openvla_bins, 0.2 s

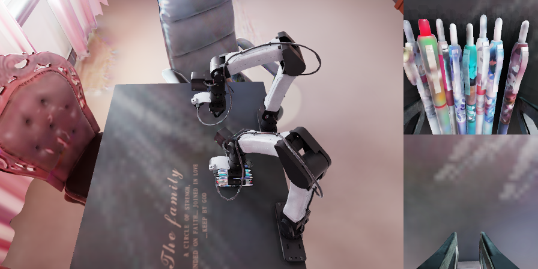R 63 -94 1080, 2 57 82, -2 -82 57, 25. L 131 162 1022, 1 58 82, -1 -82 58, 98. Camera 948, 0 -57 -82

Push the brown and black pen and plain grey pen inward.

128 128 128 128 128 128 67 128 129 127 128 128 128 255
